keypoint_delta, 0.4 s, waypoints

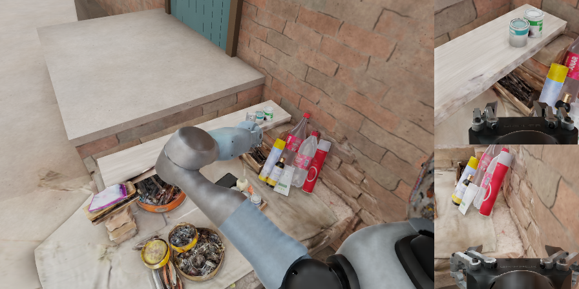R 690 867 502, -27 58 77, 94 0 33, 104. L 159 791 836, 17 74 65, 97 -1 -24, 62. Camera 1099, 1 69 72, 100 -1 0

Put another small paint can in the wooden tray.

L546444646512497496506494509
